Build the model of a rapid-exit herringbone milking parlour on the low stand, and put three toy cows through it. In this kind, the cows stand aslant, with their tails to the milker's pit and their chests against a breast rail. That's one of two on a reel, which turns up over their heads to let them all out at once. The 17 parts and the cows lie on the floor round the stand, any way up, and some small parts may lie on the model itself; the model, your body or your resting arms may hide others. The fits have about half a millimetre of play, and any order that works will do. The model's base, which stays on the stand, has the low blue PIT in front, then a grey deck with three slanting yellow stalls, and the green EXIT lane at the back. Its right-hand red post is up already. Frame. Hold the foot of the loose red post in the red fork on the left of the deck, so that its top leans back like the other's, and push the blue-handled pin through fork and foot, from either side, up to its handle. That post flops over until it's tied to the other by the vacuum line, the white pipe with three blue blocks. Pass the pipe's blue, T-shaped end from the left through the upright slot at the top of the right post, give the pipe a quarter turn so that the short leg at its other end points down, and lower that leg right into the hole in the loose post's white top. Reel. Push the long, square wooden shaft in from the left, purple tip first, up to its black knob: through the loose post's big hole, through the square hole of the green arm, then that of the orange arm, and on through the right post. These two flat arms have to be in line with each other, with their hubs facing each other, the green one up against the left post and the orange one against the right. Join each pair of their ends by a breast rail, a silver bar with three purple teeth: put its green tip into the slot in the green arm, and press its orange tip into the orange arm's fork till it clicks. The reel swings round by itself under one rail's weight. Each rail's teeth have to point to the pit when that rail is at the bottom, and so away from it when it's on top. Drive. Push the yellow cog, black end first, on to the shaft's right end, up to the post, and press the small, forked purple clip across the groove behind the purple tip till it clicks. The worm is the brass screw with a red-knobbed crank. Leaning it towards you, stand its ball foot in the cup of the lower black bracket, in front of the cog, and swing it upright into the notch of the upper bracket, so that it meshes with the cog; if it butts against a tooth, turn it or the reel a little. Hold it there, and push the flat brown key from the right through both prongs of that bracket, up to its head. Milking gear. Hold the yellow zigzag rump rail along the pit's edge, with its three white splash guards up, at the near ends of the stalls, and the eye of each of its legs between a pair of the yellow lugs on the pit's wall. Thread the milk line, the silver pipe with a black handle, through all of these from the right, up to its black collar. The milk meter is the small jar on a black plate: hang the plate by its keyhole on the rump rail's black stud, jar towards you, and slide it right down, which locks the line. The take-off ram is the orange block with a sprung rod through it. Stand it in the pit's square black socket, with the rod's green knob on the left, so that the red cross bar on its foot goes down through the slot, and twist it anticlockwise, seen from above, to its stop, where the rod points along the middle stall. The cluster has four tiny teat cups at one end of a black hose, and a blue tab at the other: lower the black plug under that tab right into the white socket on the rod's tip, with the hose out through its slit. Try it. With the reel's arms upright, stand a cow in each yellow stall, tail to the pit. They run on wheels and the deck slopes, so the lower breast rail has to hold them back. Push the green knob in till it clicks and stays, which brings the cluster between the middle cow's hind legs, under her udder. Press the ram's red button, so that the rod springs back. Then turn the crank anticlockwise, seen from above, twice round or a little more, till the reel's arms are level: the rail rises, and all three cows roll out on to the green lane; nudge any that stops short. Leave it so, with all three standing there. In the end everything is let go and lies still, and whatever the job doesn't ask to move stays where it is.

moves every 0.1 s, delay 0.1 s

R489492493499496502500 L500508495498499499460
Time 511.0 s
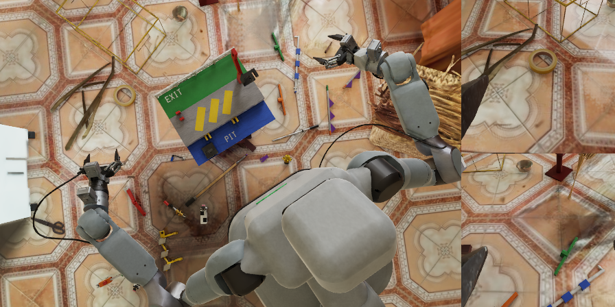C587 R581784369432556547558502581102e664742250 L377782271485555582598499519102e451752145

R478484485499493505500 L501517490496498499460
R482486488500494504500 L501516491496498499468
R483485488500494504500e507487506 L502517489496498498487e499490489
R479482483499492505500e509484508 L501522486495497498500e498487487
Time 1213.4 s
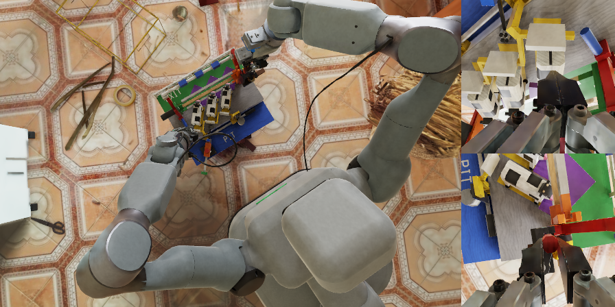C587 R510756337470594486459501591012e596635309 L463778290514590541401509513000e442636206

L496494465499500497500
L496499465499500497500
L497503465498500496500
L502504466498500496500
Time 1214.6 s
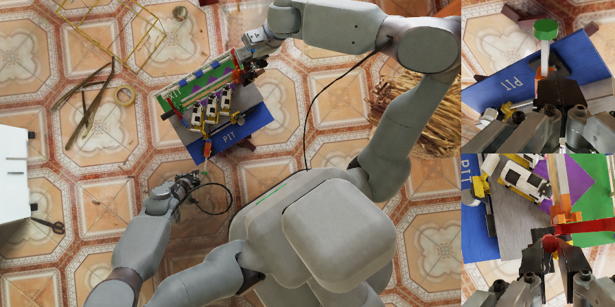C587 R510756337470594486459501591012e596635309 L469785251527590535404524513000e438638179

L505512487
L505514489500500499500
L506515488
L503511492499499498500
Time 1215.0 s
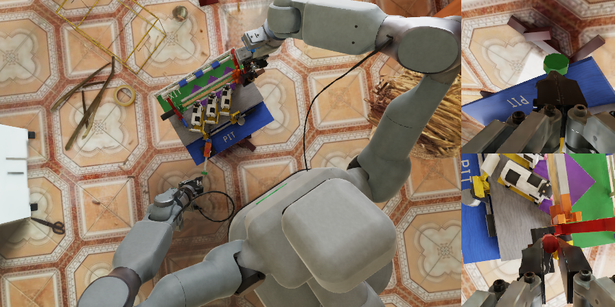C587 R510756337470594486459501591012e596635309 L472790245529589534404526513000e435642180

L502509497
L499509502
L499508504
L499507505
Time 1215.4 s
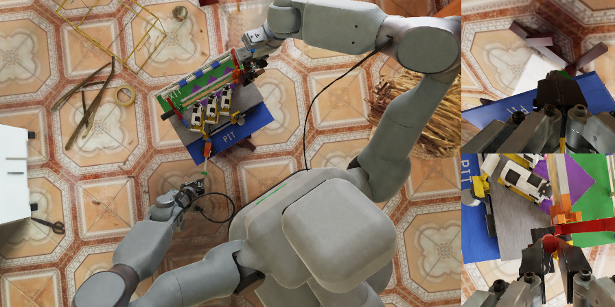C587 R510756337470594486459501591012e596635309 L473794244530589534405528512000e432645180

L499507505
L499507504e493510500
L499506503e494509499
L499503502
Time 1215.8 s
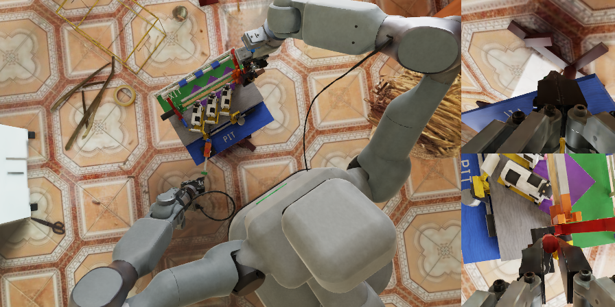C587 R510756337470594486459501591012e596635309 L473797245531589534405528512000e430648181

L499501501
hold
hold
L500501504
L501501508
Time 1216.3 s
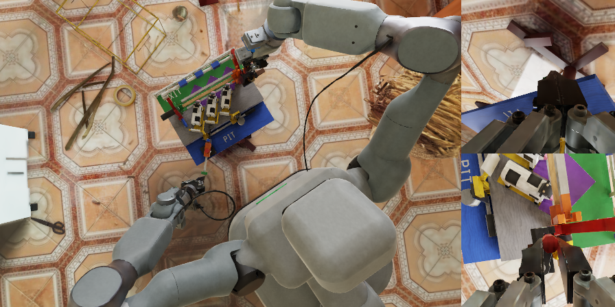C587 R510756337470594486459501591012e596635309 L473797246530589534405528512000e429650182

L502501514
L502501519
L502499523
L501499522
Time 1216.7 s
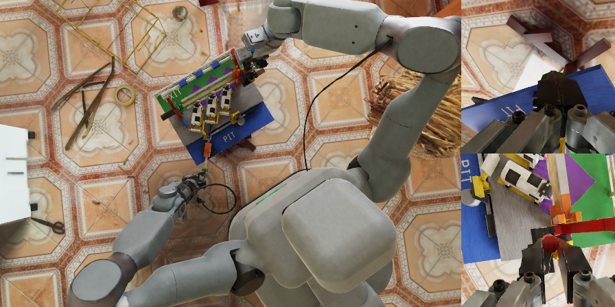C587 R510756337470594486459501591012e596635309 L474798251531589533405528511000e428651185

L501499515
L500499512
L500499512
L500499512
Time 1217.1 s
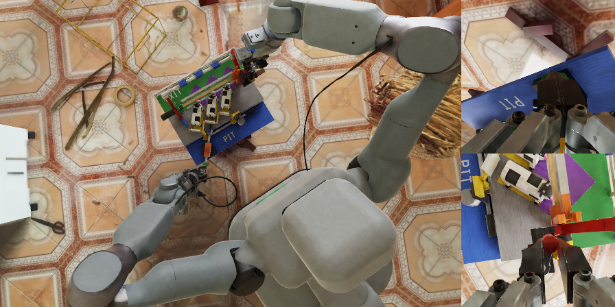C587 R510756337470594486459501591012e596635309 L474797256531589533405528512000e427653189

L500500511
L500500509
L500499508
L500498509
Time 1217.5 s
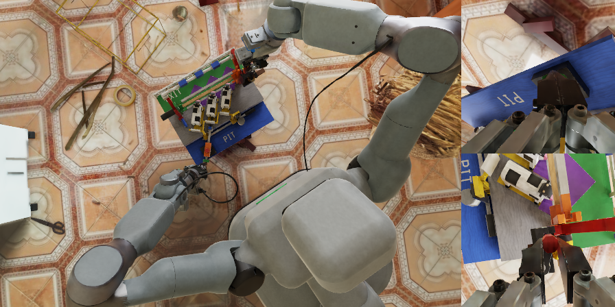C587 R510756337470594486459501591012e596635309 L475798259531589533405528512000e427653192

L500498509
L500498510
L499498508
L499498506
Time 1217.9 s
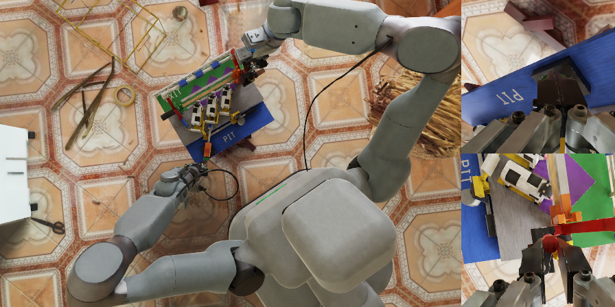C587 R510756337470594486459501591012e596635309 L475798261530589533405528512000e427653193

L499499504
L499499504
L499499503
L499499503
L499499503
L499499502
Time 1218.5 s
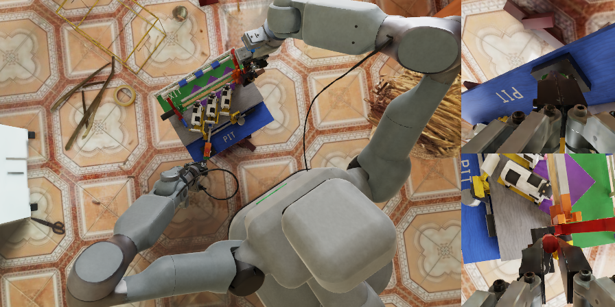C587 R510756337470594486459501591012e596635309 L475798262530589533405528512000e427653193

L500499502
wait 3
L499495496
L499490492
L501483494
L502477499
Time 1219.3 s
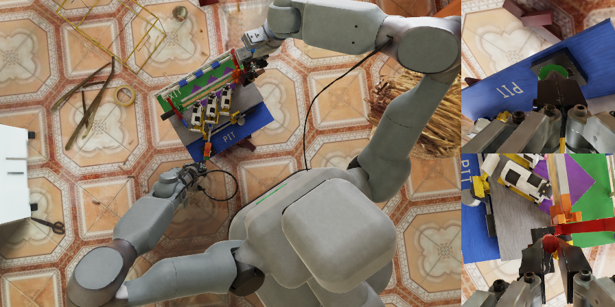C587 R510756337470594486459501591012e596635309 L474794262530589534405527512000e428651191

L503486506
L503497509
L502502508
L501503502
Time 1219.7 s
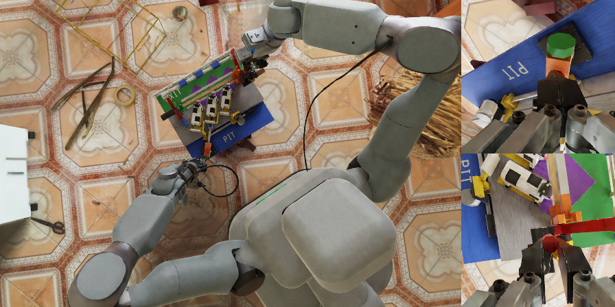C587 R510756337470594486459501591012e596635309 L475789266530589535405528512000e430648190

L501503500
L502503501
L501503502
L501503501
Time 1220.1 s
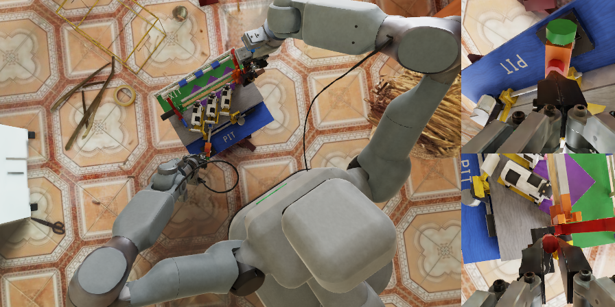C587 R510756337470594486459501591012e596635309 L475789269530589535405527512000e430648193

L502503501
L502503502
L501503499
L500503495
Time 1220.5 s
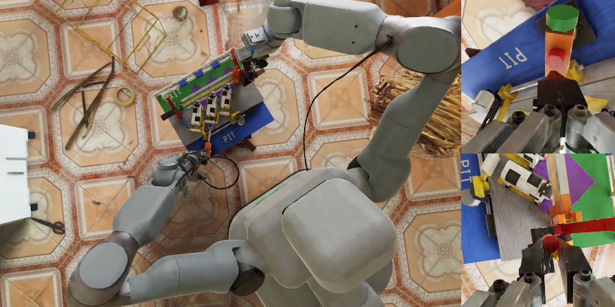C587 R510756337470594486459501591012e596635309 L475788272530589535405527512000e430648195

L501503494
L501503494
L501503494
L501503494
L501503495
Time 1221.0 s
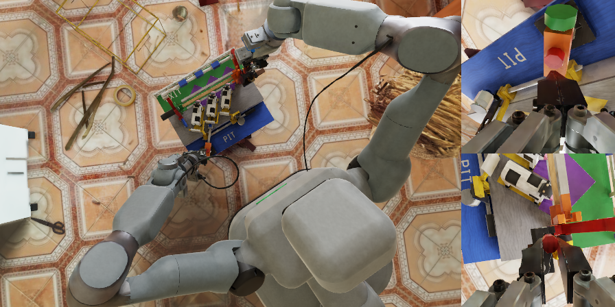C587 R510756337470594486459501591012e596635309 L475788272530589535405527512000e430648195

L502502496
L502501497
hold
hold
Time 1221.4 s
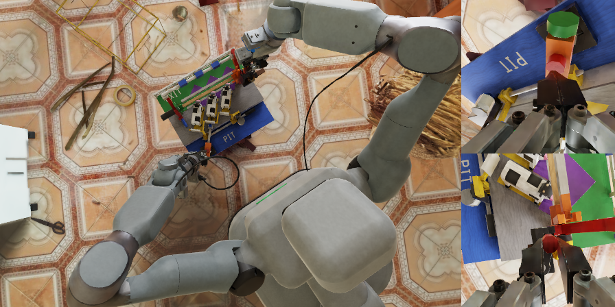C587 R510756337470594486459501591012e596635309 L475789271530589534405528512000e430648196

hold
L500503501
L500506501
L499505502
L499503502
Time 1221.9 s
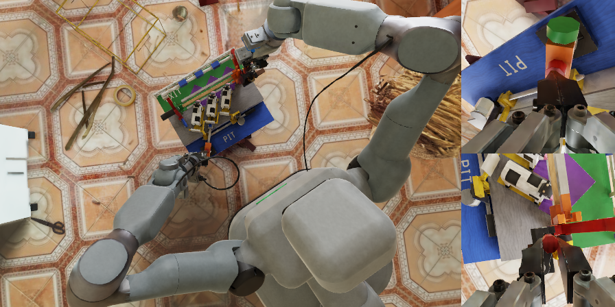C587 R510756337470594486459501591012e596635309 L476791270531589533405528512000e430649197

L499503502
L499504502
L499504502
L498503502
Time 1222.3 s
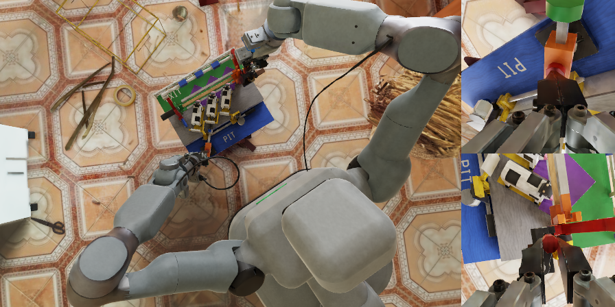C587 R510756337470594486459501591012e596635309 L476792271531589534405528512000e429650198

L498501501
L498501500
L498501500
L498501500
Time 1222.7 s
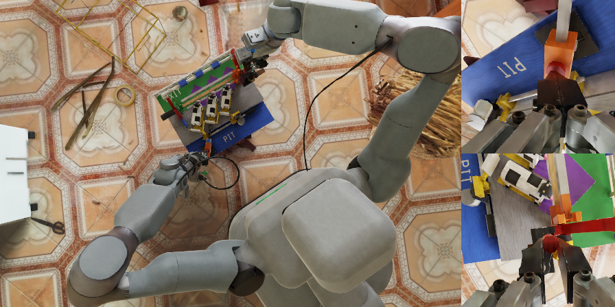C587 R510756337470594486459501591012e596635309 L476792271531589534405528512000e429650198

L498501500
L498501500
L498501500
L498501500
L498501500
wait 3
L499489500
L499476500
L491470488
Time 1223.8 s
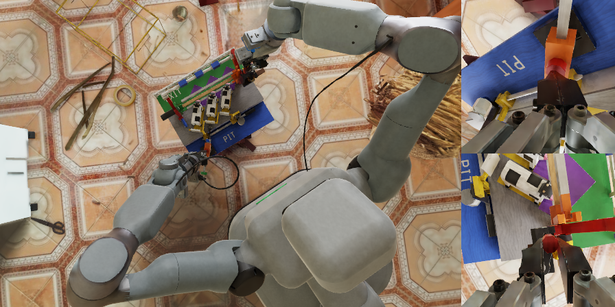C587 R510756337470594486459501591012e596635309 L475790271530589533405528512000e430648195

L482470476
L477471470
L478470471
L487481484
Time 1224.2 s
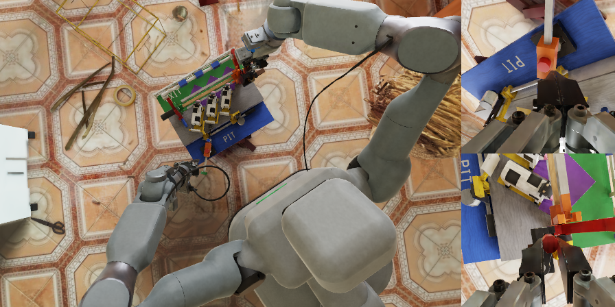C587 R510756337470594486459501591012e596635309 L468778260530589533405528513000e435642178

L497493498
L502498501
L502499501
L502499501
L502499501
L502499501
L502499501
L501499500
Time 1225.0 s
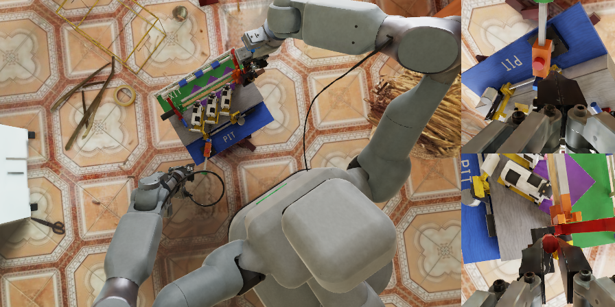C587 R510756337470594486459501591012e596635309 L465775258530589534405528512000e438640171

hold
hold
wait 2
R501500495
R502500489
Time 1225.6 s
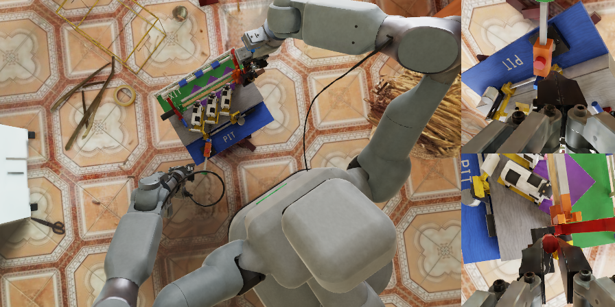C587 R510756336470594486459501591012e596635309 L466775258530589534405528512000e438640171

R506500486
R509500487
R512500490
R514500492
